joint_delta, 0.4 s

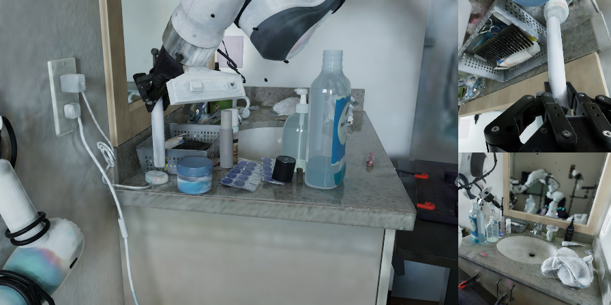R joints 26 38 21 -83 -66 112 107, 667 383 156, 60 -41 -69, 57 82 1, 25. Camera 248 1118 315, 33 -90 -29, -94 -35 0

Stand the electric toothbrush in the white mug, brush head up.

R457409517482552476410475
